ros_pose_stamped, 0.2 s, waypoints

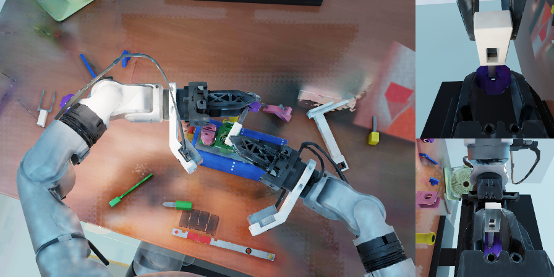R 275 7 193, 26 96 1, -1 -1 100, 16. L 340 5 192, 29 -96 -1, 0 1 -100, 34. Camera 97 3 961, 22 6 -97, 26 -96 0
right_pose: {position: {x: 0.2751, y: 0.0074, z: 0.1929}, orientation: {x: 0.093, y: 0.698, z: 0.704, w: 0.096}}
right_gripper: {position: 0.0164}
left_pose: {position: {x: 0.3397, y: 0.0052, z: 0.1915}, orientation: {x: -0.102, y: 0.703, z: -0.696, w: 0.102}}
left_gripper: {position: 0.0338}

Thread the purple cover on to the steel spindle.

right_pose: {position: {x: 0.2756, y: 0.0076, z: 0.1938}, orientation: {x: 0.094, y: 0.697, z: 0.705, w: 0.095}}
right_gripper: {position: 0.0000}
left_pose: {position: {x: 0.3337, y: 0.0050, z: 0.1917}, orientation: {x: -0.101, y: 0.703, z: -0.696, w: 0.101}}
left_gripper: {position: 0.0000}
